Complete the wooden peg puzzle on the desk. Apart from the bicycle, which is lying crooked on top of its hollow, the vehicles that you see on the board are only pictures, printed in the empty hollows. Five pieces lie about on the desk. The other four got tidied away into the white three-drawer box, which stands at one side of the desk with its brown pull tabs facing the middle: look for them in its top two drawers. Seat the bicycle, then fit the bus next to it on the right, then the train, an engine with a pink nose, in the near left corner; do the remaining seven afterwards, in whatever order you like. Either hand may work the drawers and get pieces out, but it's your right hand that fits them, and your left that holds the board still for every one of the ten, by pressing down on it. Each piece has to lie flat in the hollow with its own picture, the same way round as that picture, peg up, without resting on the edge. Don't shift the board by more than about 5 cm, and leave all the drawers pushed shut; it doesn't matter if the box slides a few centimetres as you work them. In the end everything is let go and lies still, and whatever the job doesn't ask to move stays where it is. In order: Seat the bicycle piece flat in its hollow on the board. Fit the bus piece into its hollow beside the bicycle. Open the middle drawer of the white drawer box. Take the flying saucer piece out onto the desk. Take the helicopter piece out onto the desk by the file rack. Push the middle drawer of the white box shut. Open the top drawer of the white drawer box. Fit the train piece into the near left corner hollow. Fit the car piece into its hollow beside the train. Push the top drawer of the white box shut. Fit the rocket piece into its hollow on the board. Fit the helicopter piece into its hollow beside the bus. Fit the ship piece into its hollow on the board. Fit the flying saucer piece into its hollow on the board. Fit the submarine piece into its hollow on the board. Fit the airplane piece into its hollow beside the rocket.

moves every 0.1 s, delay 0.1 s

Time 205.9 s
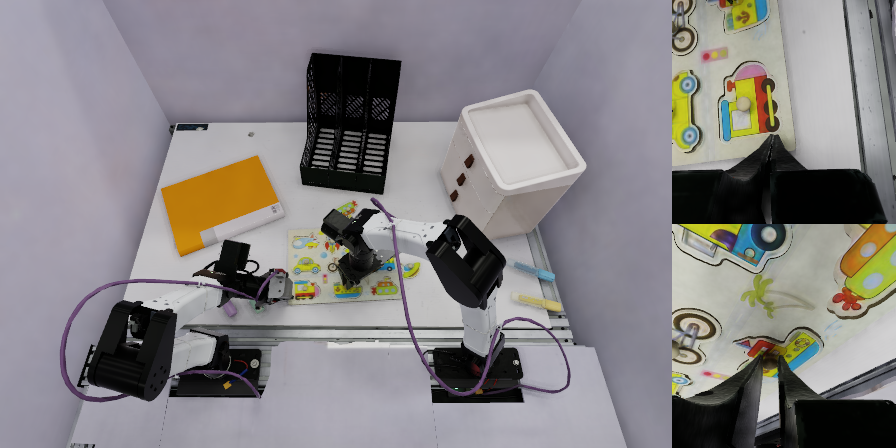C560 R502739340502600498557497418012 L468737330585553503495513401000

R501504500 L492510498497498506500
R501504500500500499524 L492510497497498506500
R501504500500500499524 L492510497497498506500
R501504500500500499522 L492510497497498506500
R498504505 L492510497497498506500
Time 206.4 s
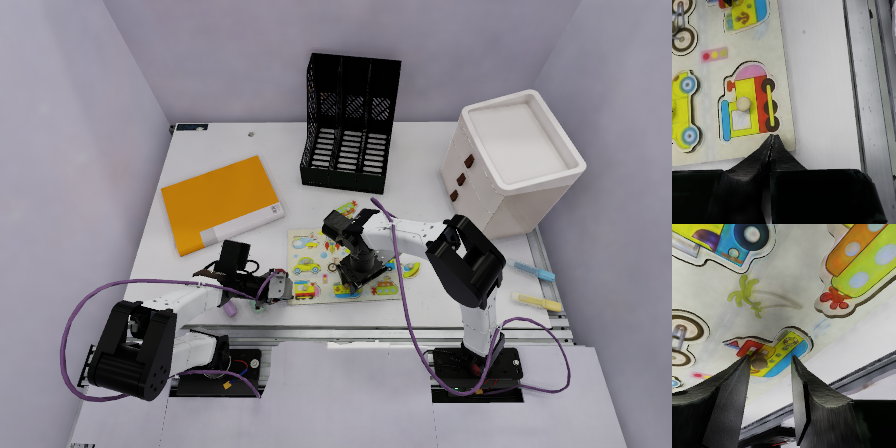C560 R503739338504600495558494419033 L468737330585553503495513401000

R498504505 L492510497497498506500
R498504506 L492510497497498506500
R497504506 L492510497497498506500
R498492505 L492510497497498506500
R498480505 L492510497497498506500
R498469505 L492510497497498506500
R497458505503501501500 L492510497497498506500
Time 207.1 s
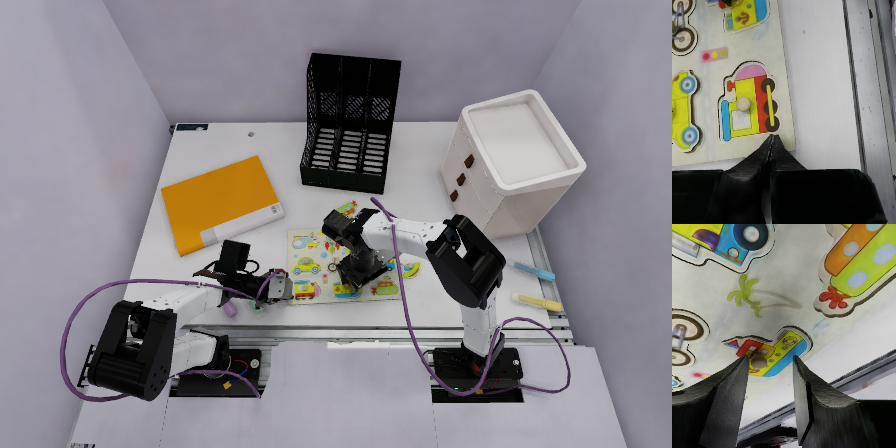C560 R503739338504600495558494419034 L468737330585553503495513401000

R511458509503496502500 L492510497497498506500
R527461511503491502500 L492510497497498506500
R537465513503488502500 L492510497497498506500
R544473515503484502500 L492510497497498506500
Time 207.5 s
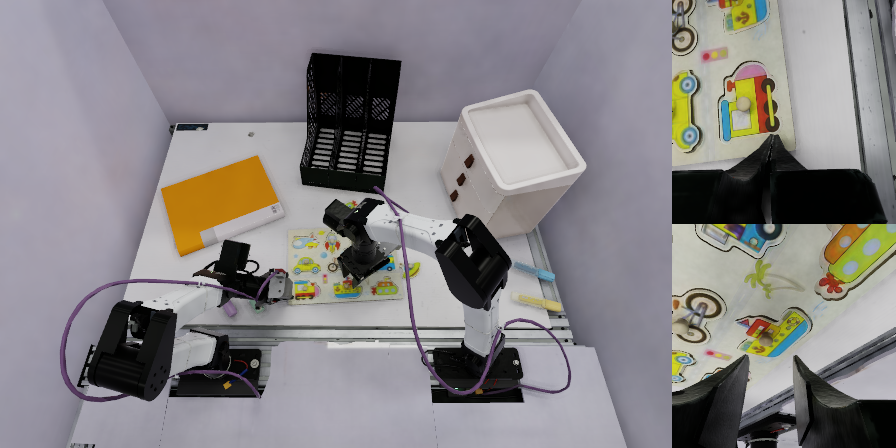C560 R505731341503600497560495420034 L468737330585553503495513401000

R547484512502481501500 L492510497497498506500
R548491508501479500500 L492510497497498506500
R548494509502479500495 L492510497497498506500
R546493511503478501495 L492510497497498506500
